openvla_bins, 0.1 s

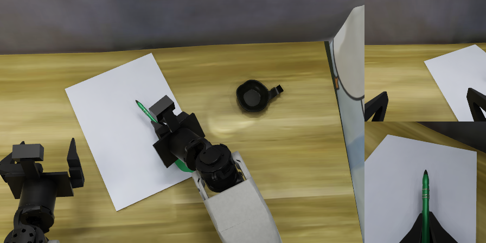R -53 4 983, -56 -38 74, 75 -61 25, 7. L -246 46 864, -5 -73 68, 100 -4 3, 89. Camera 952, 0 -38 -93

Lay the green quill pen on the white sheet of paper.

126 129 130 128 128 127 0 128 128 128 128 128 128 252
